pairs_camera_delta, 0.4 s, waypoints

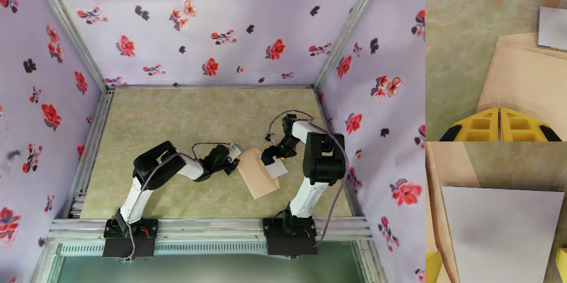R 275 83 1044, -22 57 79, 88 -23 42, 92. L 109 75 1054, 68 -15 72, 59 69 -41, 0. Camera 960, 0 -51 -86

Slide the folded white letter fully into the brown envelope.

R: position x=-22 y=+14 z=-6 rotation rx=-1.1 ry=+0.4 rz=+0.3 grip=+1 | L: position x=-2 y=+1 z=+1 rotation rx=-0.8 ry=-0.6 rz=+0.7
